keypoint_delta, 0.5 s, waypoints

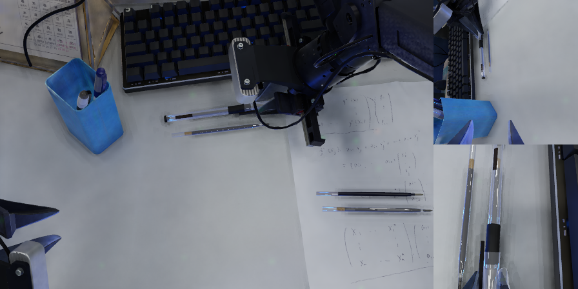R 22 695 483, -60 80 7, -12 -18 98, 15. L -208 602 274, 67 49 56, -4 78 -63, 26. Camera 715, -5 85 52, 100 6 0

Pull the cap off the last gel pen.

R460435323493491540503495512 L500500500499504497500497503
